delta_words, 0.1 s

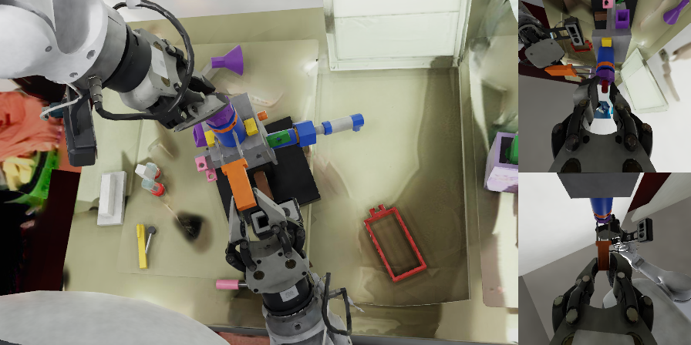R -152 587 184, -18 -72 67, -96 -3 -29, 19. L -184 527 282, 34 94 7, -27 2 96, 15. Camera 847, -21 92 34, 97 23 0

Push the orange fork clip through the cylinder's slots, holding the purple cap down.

R down 1 tipaway 0 close 19 L down 3 tipaway 0 close 1
